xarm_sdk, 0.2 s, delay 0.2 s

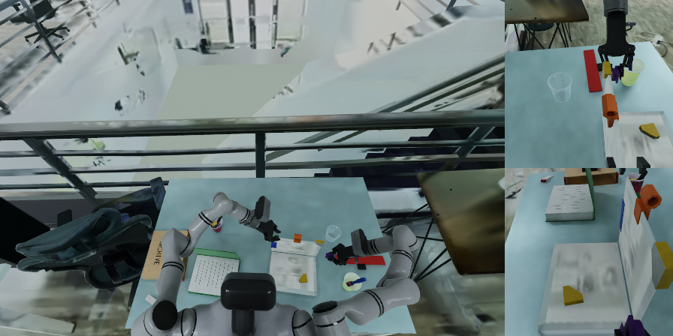R 289 -361 143, 5 65 -76, 99 -12 -3, 22. L 350 -117 233, -8 -66 -74, -99 12 0, 29. Camera -72 -48 1233, 62 4 -78, 2 -100 -3
right.set_servo_cartesian([288.8, -361.0, 143.4, -177.8, -40.6, 81.8])
right.set_gripper_position(290)
left.set_servo_cartesian([349.7, -117.1, 233.3, -180.0, -41.9, -96.9])
left.set_gripper_position(380)

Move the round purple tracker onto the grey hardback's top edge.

right.set_gripper_position(0)
left.set_servo_cartesian([344.5, -142.8, 203.3, -180.2, -41.8, -96.9])
left.set_gripper_position(393)
